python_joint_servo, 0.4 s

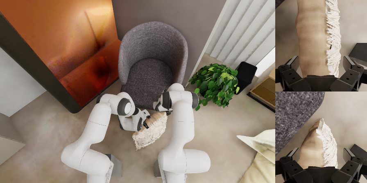R joints -2 71 0 -101 -6 163 15, 504 -266 475, -16 -3 -99, -82 -56 15, 85. L joints -18 72 -18 -116 -13 193 1, 376 -67 487, 0 -25 -97, -82 -56 15, 85. Camera -82 -36 1961, 48 2 -88, 1 -100 -2
right.servo_j([-0.032, 1.234, -0.001, -1.771, -0.099, 2.838, 0.259])
right.gripper.move(0.085)
left.servo_j([-0.312, 1.260, -0.307, -2.020, -0.230, 3.370, 0.009])
left.gripper.move(0.085)

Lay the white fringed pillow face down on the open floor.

right.servo_j([-0.035, 1.354, -0.002, -1.639, -0.113, 2.830, 0.234])
left.servo_j([-0.350, 1.376, -0.297, -1.901, -0.252, 3.382, -0.009])
